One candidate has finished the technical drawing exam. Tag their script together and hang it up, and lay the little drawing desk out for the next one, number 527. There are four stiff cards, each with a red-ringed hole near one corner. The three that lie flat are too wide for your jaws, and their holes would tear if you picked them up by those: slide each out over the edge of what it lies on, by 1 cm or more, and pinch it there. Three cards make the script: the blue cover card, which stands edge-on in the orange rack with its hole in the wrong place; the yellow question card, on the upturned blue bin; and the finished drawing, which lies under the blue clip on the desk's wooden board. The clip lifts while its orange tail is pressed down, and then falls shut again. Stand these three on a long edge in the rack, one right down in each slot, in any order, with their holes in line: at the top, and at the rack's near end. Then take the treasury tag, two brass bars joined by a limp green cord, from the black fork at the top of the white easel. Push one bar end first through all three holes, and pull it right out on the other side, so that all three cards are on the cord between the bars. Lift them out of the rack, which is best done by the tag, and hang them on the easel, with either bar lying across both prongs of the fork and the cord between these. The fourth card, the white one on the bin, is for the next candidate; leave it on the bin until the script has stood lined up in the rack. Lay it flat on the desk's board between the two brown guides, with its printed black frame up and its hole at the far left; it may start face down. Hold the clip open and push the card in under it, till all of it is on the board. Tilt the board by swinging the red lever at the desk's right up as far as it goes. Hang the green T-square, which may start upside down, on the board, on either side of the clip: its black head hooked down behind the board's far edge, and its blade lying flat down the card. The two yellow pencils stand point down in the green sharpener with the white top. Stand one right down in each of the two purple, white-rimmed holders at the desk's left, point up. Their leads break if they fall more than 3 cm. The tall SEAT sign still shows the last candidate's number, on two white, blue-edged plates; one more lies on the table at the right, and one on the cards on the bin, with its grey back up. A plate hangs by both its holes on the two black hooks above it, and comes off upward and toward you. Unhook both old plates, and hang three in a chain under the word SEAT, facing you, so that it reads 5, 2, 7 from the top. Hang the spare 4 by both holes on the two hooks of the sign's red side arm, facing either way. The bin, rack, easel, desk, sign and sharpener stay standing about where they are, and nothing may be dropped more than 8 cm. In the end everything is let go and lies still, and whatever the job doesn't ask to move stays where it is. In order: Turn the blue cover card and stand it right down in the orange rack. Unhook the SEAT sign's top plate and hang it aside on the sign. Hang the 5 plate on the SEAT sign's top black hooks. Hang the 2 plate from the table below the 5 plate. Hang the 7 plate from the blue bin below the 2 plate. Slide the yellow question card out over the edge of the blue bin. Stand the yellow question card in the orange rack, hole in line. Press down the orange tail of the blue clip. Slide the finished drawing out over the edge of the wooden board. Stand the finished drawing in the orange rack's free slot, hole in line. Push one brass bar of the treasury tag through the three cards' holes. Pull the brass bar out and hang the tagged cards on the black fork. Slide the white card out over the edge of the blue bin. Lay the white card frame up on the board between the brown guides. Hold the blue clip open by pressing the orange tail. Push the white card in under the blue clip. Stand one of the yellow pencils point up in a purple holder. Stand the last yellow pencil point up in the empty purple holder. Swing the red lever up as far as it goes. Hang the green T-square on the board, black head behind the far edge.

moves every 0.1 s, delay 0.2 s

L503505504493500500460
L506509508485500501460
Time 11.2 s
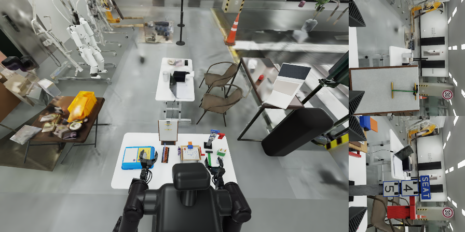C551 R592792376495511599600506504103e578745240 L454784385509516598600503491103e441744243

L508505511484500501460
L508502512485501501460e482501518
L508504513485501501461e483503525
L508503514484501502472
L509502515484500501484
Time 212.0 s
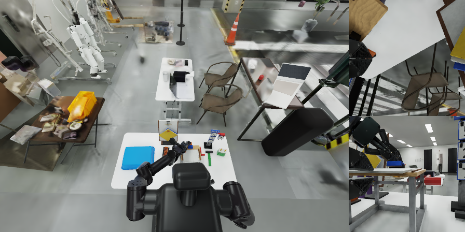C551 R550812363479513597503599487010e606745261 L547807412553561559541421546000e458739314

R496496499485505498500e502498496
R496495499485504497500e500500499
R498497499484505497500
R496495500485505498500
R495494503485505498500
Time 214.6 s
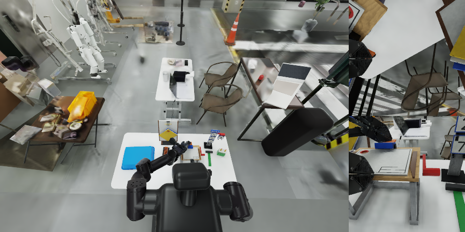C551 R549809371494557582505582443003e607745268 L546807411552562558542422546000e454736317

R513496491500497494508 L494475495503500495526
R523490504500494490500 L485476485503499492526
R529485511501494488500 L480478479502498492522
R528485512502494488500 L481479477502498492509
R526486511502493489500 L481478476502498492500
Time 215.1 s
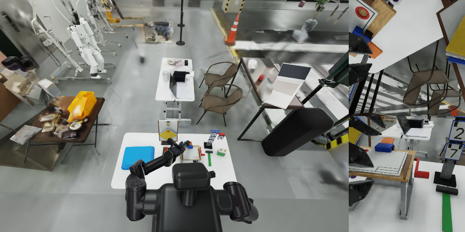C551 R555806365495558581517581443023e613742267 L543798406556559559537419546020e444737314

R527487511501493489500 L479480476502498492500
R518490508501496492500e514489501 L487485486502498494500
R518492508501496492500e512490500 L486486486502498494500e483502478
R523496506500495491500 L484480481503498492500
R530494509501494489500 L478481476503498492500
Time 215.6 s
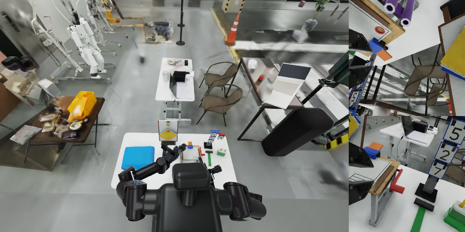C551 R567800370497558581537576447023e625734271 L533791394561550561525415545025e429737301

R519494508501496492500 L486487485502498495500
R519497509501497492500 L486486486502498495500
R522500509501495491500 L484479482503498493500
R530502511500494488500 L478481477502498492500
R520501508500496492500 L485486485501499495500
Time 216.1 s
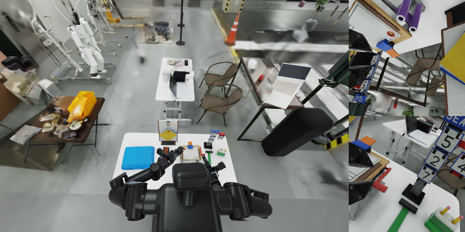C551 R577799373499558581551570450023e631728273 L526785384564543563515412544025e420736292

R520502508501496492500 L486486485502499495500
R523505509500495490500 L484480482503498493500
R530507511500494488500 L479482475502498493500
R519503508501496493500 L486486485502499495500
R520504507500496492500 L486486485502499495500e487487482
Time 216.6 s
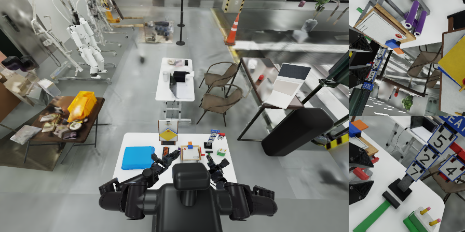C551 R589801377502559581567560455023e636722275 L517779373567535566504410544025e409729282

R523507509500495490500 L483480481503498493500e484482480
R531507512500494488500 L479482475502498492500
R519504508500496493500 L487488484502499495500
R522504509501496491500e503496499 L495493496
R528508511500493488500 L500493502
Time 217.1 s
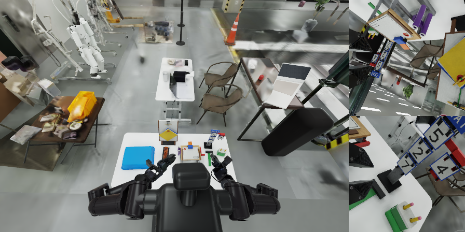C551 R600804380504559581579548461023e639717277 L508773363569527568494410542025e401720274

R530509509500495489500 L500492504
R531507511500495488500 L501492504
R531508512500493487500 L501492505
R530506512500494489500 L501492505
R528508513500494488500 L501494504
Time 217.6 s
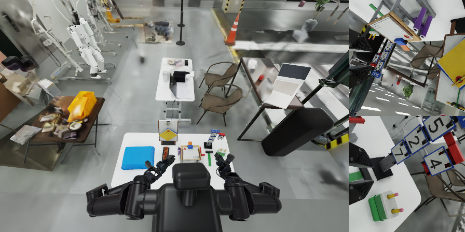C551 R613808385507558581590532470023e640716278 L507773362569527568493410542025e400718273

R524509514500494488500 L501496502
R522509514500495489500 L500498501
R511505509500497494500
R505505509500497496500
R501507511500496495500
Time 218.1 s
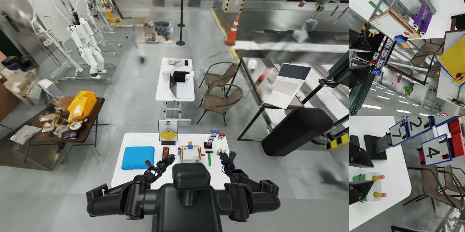C551 R626813390510558581597513479023e639716281 L507772362569525568493409541025e400718273

R503507511500497495500
R501505510500498496500
R501505508500498496500
R500504507500498497500
R501504506499499497500
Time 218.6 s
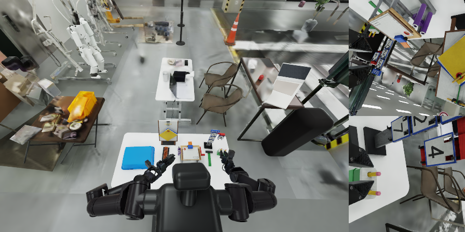C551 R628816395511557581599504484023e637719284 L507772362569525568492409541025e400718273

R501504507500498497500
R500503507500498497500
R500503503
R499500502
hold
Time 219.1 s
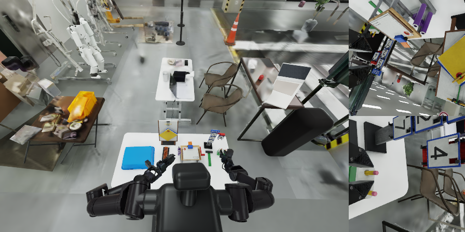C551 R628818397512557581599500486023e635720287 L507772362569525568492409541025e400718273

hold
R500506506
R500511513
R499512516
R499511517
R500507512
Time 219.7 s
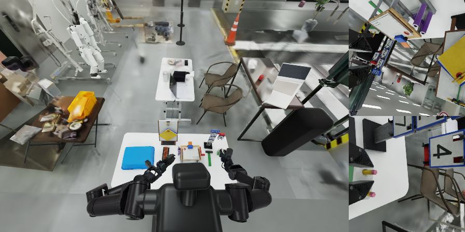C551 R629821400512558581599499486023e632723289 L507772362569525568492409541025e400718273

R499503507
R499500503501500500477
R499500501500500501477
R499500500500500501484
R500500500500500500493
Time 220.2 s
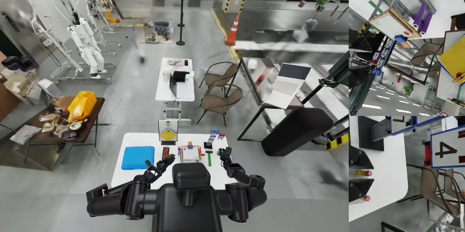C551 R629823404512557581599500486013e629726292 L507772362569525568492409541025e400718273

R500500500500500500493
R500500500500500500493
R500487499
R500474499
R502467500
R502467500
R501467501
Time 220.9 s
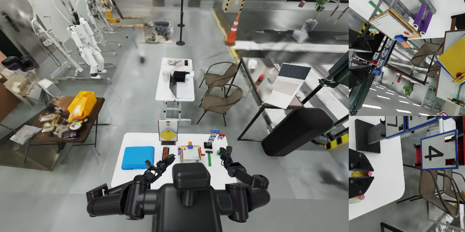C551 R628817404512557581599500486008e633721290 L507772362569525568492409541025e400718273

R501466502
R501465502
R502465502
R489474494499502505493
R476483487498503511493
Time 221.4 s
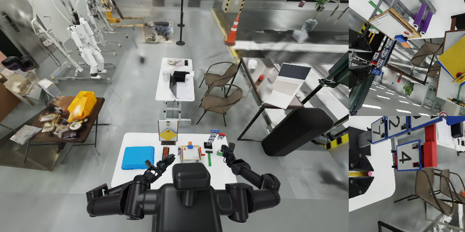C551 R628801404511558581599500486008e641711287 L507772362569525568492409541025e400718273

R472491486498502511493e504496490
R475493484498503510493e503498490
R472493482497504512493
R474494483497503511493
R474491485498503510493
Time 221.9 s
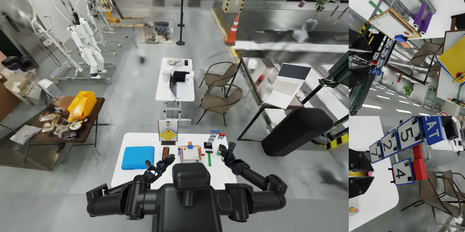C551 R617794399505561579597517480008e644706283 L507772362569525568492409541025e400718273

R472491483497504512493
R473492485497503511493
R474492485498503510493
R471491484498504512493
R473493484497503511493
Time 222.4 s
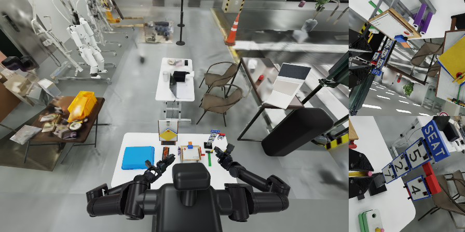C551 R603789392498564577590535473008e645704281 L507772362569525568492409541025e400719273

R474492484496504510493 L513505500496499495500
R472490483496505511493 L525510500493497490500
R472491485497503511493 L527511498492497490500
R473493485496503511493 L527511498492497490500
R471491484495505511493 L529512499492497488500
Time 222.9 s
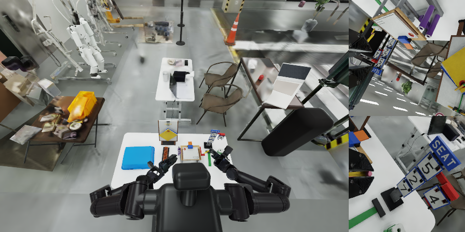C551 R589785384490567574579550465008e645704279 L513774362569524568484413546025e404724273

R472491485496504510493 L527512499493497489500
R470492485496504511493 L527512499493497490500
R470492483494505511493 L529512499492497489500
R471492484495503510493 L527510498492498489500
R471490485496503511493e494515493 L514506499496499494500e515511494
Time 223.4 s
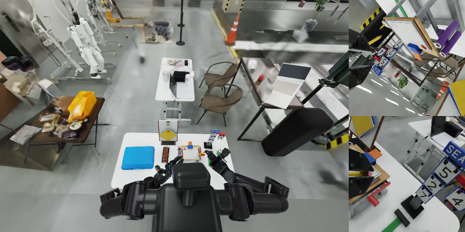C551 R576781377483569570565561455008e644707278 L526779362569520569467424556025e414735271

R472491485495504511493e492518492 L504502500e507505494
R473493484495504510493 L500503499
R484497490497503506493 L500502498
R486497493498502505493 L500502499
R487496493498502505493
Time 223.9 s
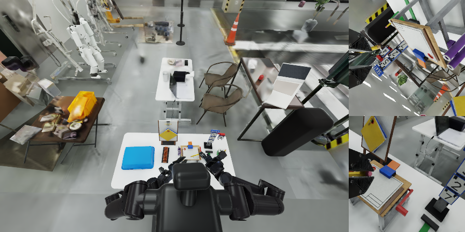C551 R562776371476571566551568447008e641713276 L531780361570518569460429559025e420739270

R486496492497502505493
R488498493497502504493
R490498494498501504493
R492498495499501503493
R493498495499501503493
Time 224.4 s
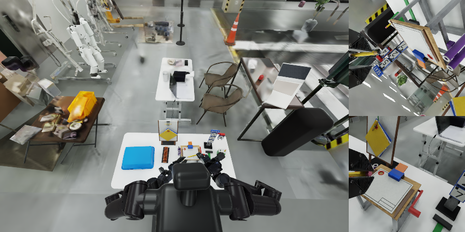C551 R556775368473571565544569443008e639717276 L531781361570519569461429559025e420739270

R492498495499501503493
R493499496499501503493
R495500497
R497500498
R498500498
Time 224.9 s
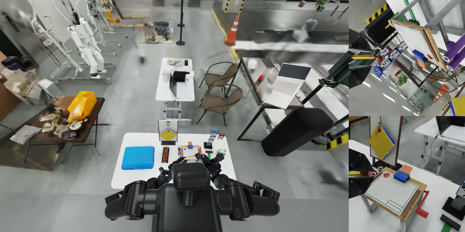C551 R553774367470570565540571441008e638719275 L531781361570519569461430559025e420739270

hold
hold
hold
L504501503
L506503506
L506502507
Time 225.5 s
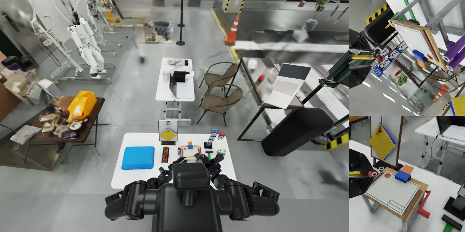C551 R553774366470570565539571441008e638719275 L532781361570519569461430559025e420740270

L506502506
L506501505
L506501505
L505501505
L504501504
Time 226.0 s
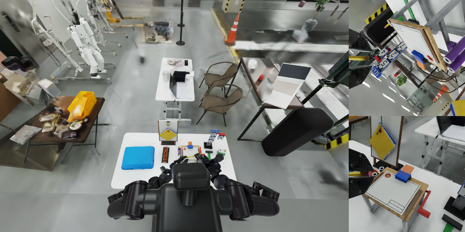C551 R553774366470570564539571441008e638719275 L534782364570519569460430559025e423741271

L503501502
L502500501500500501474
L501500500500500501474
L501498500500500500482
L501498500500500500492
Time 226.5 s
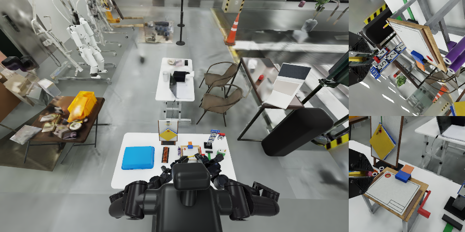C551 R553774366470570564539571441008e638719275 L535783365569520569461430559013e424742272

L501498500500500500492
L501498500501500500492
hold
hold
hold
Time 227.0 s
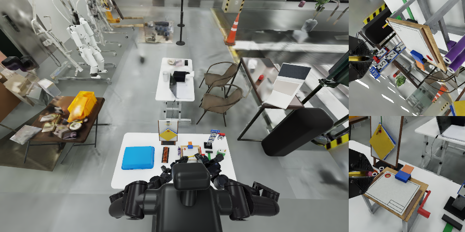C551 R553773366470570565539571441008e638719275 L535783365569520570461429559008e425742272

hold
R500500500499500500517
R500500500499500500517
R500500501500500500514
R500499502501500500506 L498502501
L498502501
L498502501
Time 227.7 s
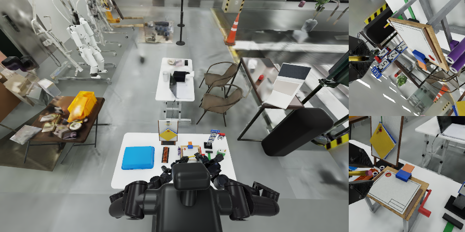C551 R553774366470571564539570441023e638719275 L536782365570519569461429559008e425742272

L499502501
hold
R513495494501499497500
R526490488502498494500
R522493490501498495500
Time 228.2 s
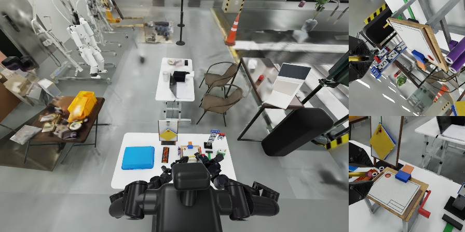C551 R553773366470570564540571441023e638718275 L536783365569519569461429559008e425742273

R522507500502497494500 L500500500509503510492
R526516509504496491500 L500500500519506520492
R534522512504497488500 L501500498522507524492
R523514508503498492500 L501501498514505516492
R522514508502498493500 L501502498514505516492
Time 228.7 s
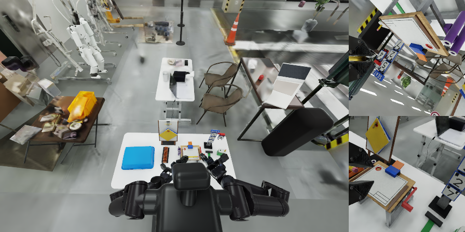C551 R565774366475570567551568447023e644707274 L535782366569519570478413545009e424742275

R526516510504496491500 L500502499519506522492
R533519513505496489500 L501502498521507525492
R523514508502497492500 L501502498514505516492
R522513509502498492500 L500502499514505516492e500500502
R526515512504497491500 L500502499520506522492e500500503
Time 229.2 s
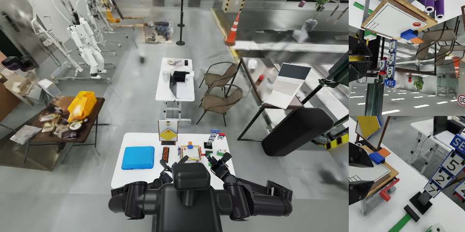C551 R577782370482570569564562454023e646703274 L536782365569519569513402514009e423741279

R532519513505496490500 L500503499522506524492
R523513508503497493500 L501503498514504516492
R523513508502498492500 L500502499514505516492
R526515511504496490500 L500502499519506521492
R531519513504496489500 L499503500522507524492
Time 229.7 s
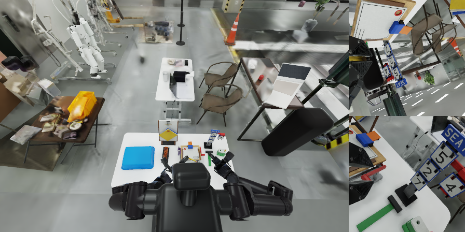C551 R589789375488568572575554462023e646703274 L536782365569519569544413480009e423740282

R521514508502498493500 L499503500514505516492
R520513509502498493500 L498503501514504517492
R524516511502497491500 L499502499520505522492
R531519513502497489500 L500502499522507525492
R521512509502498492500 L499503500514505517492
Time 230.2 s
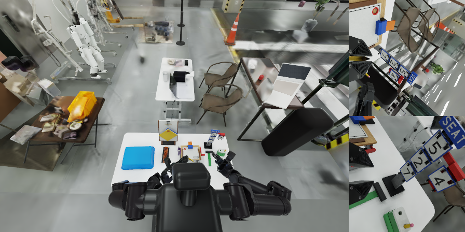C551 R601797380494566575585543469023e645705275 L536782365569519569566445449008e421739286

R521512509502498492500e496510498 L493500513504502510492e494494507
R524516511502497491500 L489500523499501510492e491490510
R531520512501498490500 L485495532499501510492
R521514507501498493500 L489494523500501506492
R520511510502498492500 L490495522500501507492
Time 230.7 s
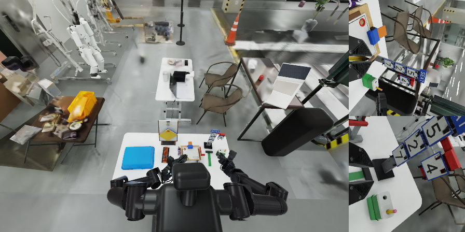C551 R614805385501564577592529475023e643710276 L534784370569527568573472437008e419735291

R525516511502497490500 L489499524499502509492
R529519513502497489500 L486494532500502510492
R521512509501498493500 L490494523500501507492
R520512509501498493500 L491493522500501507492
R525515512502497490500 L489498524499501509492
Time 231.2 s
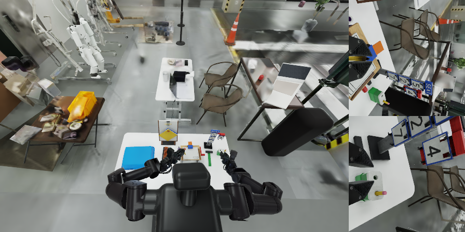C551 R627812389508562578597514480023e640715278 L528783383566537566574483435009e416729299

R529519513502497489500 L486494532499501510492
R519512510502498493500 L490495523500501507492
R508504505 L492494522500501506492
L491501519499501507492
L491497522500501507492e504496511
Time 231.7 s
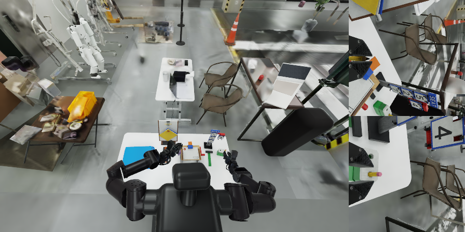C551 R637819394513559580599500484023e636721281 L524782394561547564575492434009e416725307

L493498518499501506492
L495497515500501504492
L497498508
L498503504
L499508501
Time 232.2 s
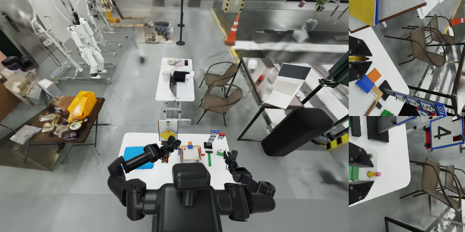C551 R637819394513558580599500484023e635721281 L520782402557553562574499433009e418723312

L499509500499500501492
L500510499
L500510499
L500509500
L500506498
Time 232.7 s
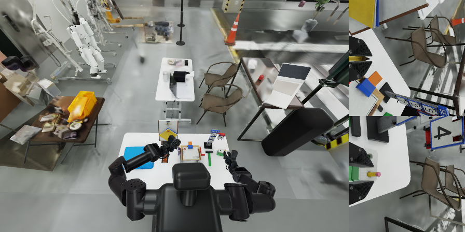C551 R637819394513558580599500484024e635721281 L520785404557554562574500433009e419723312

L500504498
L501502498
L500502498
L500502498
L500502498
L500502498
hold
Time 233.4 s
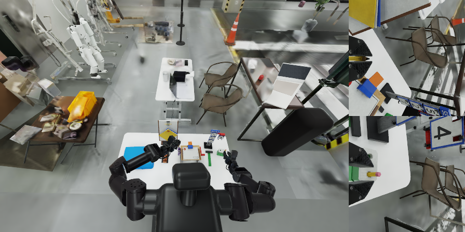C551 R637819394513558580599500484024e635721281 L520786404557554562574500433009e420724312

hold
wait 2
L501505501
L502509501
L502509500
L501507500
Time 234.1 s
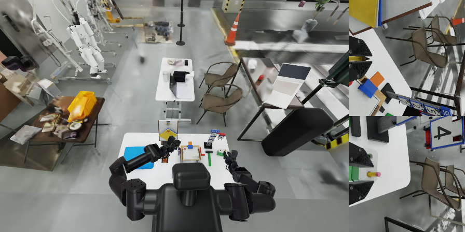C551 R637819394513558580599500484024e635721281 L520787404557554562574500433009e420724312

L500507501
L500505500
L501505499
L500506500
L500508500
